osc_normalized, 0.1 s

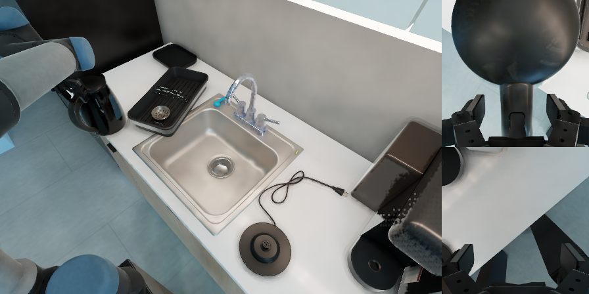R 327 -253 304, -1 -1 -100, -66 -75 1, 85. L 240 813 204, 15 9 -98, 54 -84 0, 60. Camera 150 -7 746, 43 45 -79, 71 -70 -1

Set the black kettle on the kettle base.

[0.000, 0.000, 0.000, 0.000, 0.000, 0.000, -1.00, 0.004, 0.002, -0.010, 0.000, 0.000, 0.000, -0.41]
